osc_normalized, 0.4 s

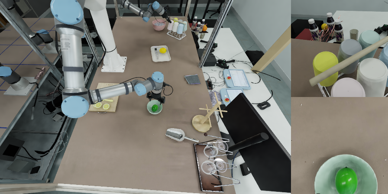R 480 -592 119, 0 0 -100, 93 -36 0, 88. L 659 646 192, 66 28 -70, 29 -95 -11, 79. Camera 448 -1142 1009, -5 56 -83, 100 5 -3

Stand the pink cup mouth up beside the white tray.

[0.000, 0.000, 0.000, 0.000, 0.000, 0.000, -1.00, 0.082, 0.038, -0.091, 0.000, 0.000, 0.000, -0.79]
